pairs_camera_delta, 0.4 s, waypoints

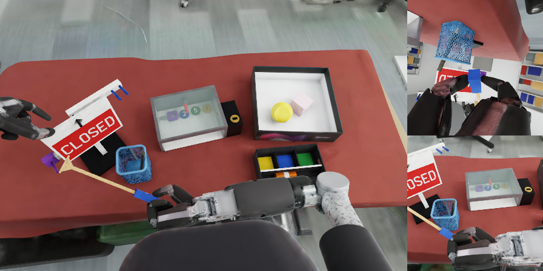R -125 158 649, -79 -27 55, -46 86 -24, 18, tips 19 17 141, 20 61 144, 4 36 88, -12 31 84, -31 31 83. L -338 -25 579, 62 13 78, -51 -69 52, 30, tips 14 17 140, 13 71 146, 15 37 84, 30 31 80, 47 27 75. Camera 766, -1 -46 -89

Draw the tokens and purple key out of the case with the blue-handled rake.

R: position x=+99 y=+12 z=+17 rotation rx=-20.8 ry=+11.2 rz=+22.6 grip=-18 thumb thumb_x=+0 thumb_y=+0 thumb_z=+0 index index_x=+0 index_y=+0 index_z=+0 | L: position x=+0 y=+0 z=+0 grip=+5 thumb thumb_x=+0 thumb_y=+0 thumb_z=+0
